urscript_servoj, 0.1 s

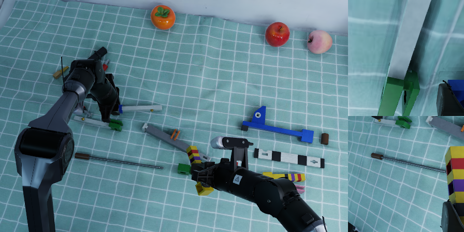R joints 38 78 -52 35 30 3, 244 -19 198, 32 63 -71, 27 -78 -56, 18. L joints 0 126 -95 -12 61 -97, 443 250 27, 3 -18 -98, 99 16 0, 24. Camera -5 3 1022, 41 6 -91, 15 -99 0
servoj([0.6713, 1.3566, -0.9065, 0.6173, 0.5196, 0.0499]) # right
rq_move(209) # right
servoj([0.0002, 2.2016, -1.6628, -0.2142, 1.0655, -1.6872]) # left
rq_move(194) # left

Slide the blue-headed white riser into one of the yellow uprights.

servoj([0.6362, 1.4059, -0.9981, 0.4198, 0.5324, -0.1819]) # right
rq_move(255) # right
servoj([-0.0311, 2.0826, -1.6709, -0.3071, 1.0579, -1.5282]) # left
rq_move(255) # left
